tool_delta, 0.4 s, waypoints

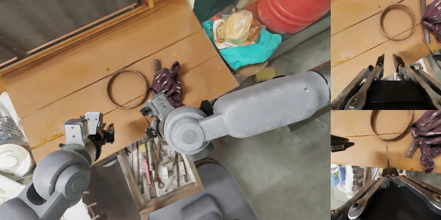R -49 668 59, -32 94 11, 78 19 60, 4. L -193 656 60, 1 91 42, 100 0 -1, 24. Camera 751, 0 99 17, 100 0 0

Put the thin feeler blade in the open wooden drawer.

R376483508505490485496 L591471553501505498501
